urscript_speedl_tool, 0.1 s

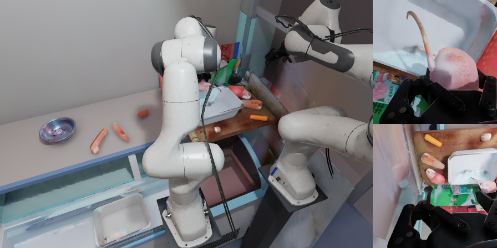R 401 554 961, -17 88 43, -94 -2 -33, 88. L 77 790 1092, -9 99 -8, -69 -12 -72, 79. Camera 1422, 0 70 71, 100 0 0

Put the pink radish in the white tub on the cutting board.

speedl(in_tool([0.000, 0.000, 0.000, 0.00, 0.00, 0.00]), a=5) # right
rq_move(0) # right
speedl(in_tool([0.003, 0.004, 0.020, -0.06, -0.01, 0.01]), a=5) # left
rq_move(141) # left
